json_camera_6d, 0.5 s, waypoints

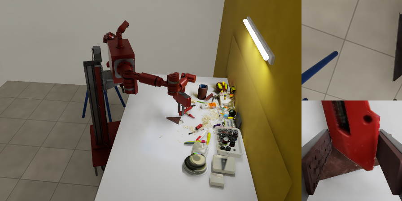R 226 91 1990, 1 85 53, 52 45 -73, 37. L -294 -118 2787, 17 79 59, 24 55 -80, 94. Base. Head -24 39. Camera 1259, 0 -83 -56
{"right": {"position": [0.226, 0.091, 1.990], "rotation": [0.856, -0.279, 0.436, 0.518, 0.446, -0.730], "gripper": 0.037}, "left": {"position": [-0.294, -0.118, 2.787], "rotation": [0.956, -0.278, 0.093, 0.237, 0.550, -0.801], "gripper": 0.094}, "base": [0.000, 0.000, 0.000], "head": [-0.419, 0.677]}

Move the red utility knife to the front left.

{"right": {"position": [0.157, 0.052, 2.069], "rotation": [0.847, -0.300, 0.439, 0.532, 0.476, -0.700], "gripper": 0.024}, "left": {"position": [-0.293, -0.118, 2.787], "rotation": [0.956, -0.278, 0.092, 0.237, 0.550, -0.801], "gripper": 0.094}, "base": [-0.001, 0.000, -0.001], "head": [-0.419, 0.676]}
